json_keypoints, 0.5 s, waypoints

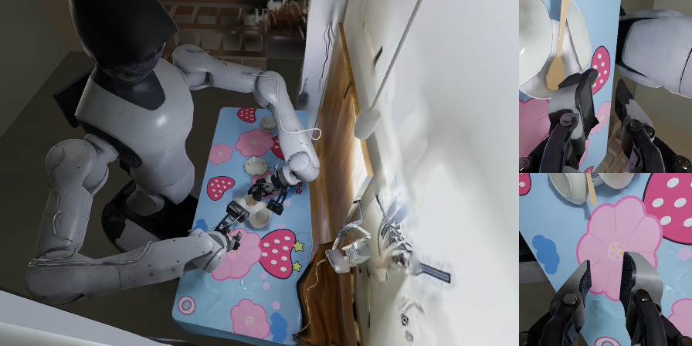R 373 -102 206, -7 57 -82, 98 -10 -16, 28. L 330 101 156, -64 -46 -62, -53 -32 79, 15. Camera 639 -389 1117, -28 50 -82, 87 50 1
{"right": {"points": [381.8, -171.0, 303.3, 349.5, -99.7, 209.2, 396.6, -104.3, 201.8]}, "left": {"points": [407.0, 156.5, 230.4, 321.0, 95.9, 169.9, 339.6, 107.1, 142.5]}}

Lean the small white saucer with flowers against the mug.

{"right": {"points": [280.1, -36.4, 257.3, 235.1, 17.2, 156.9, 282.7, 21.3, 149.4]}, "left": {"points": [407.0, 156.1, 232.0, 321.1, 95.7, 171.6, 339.3, 106.5, 144.5]}}
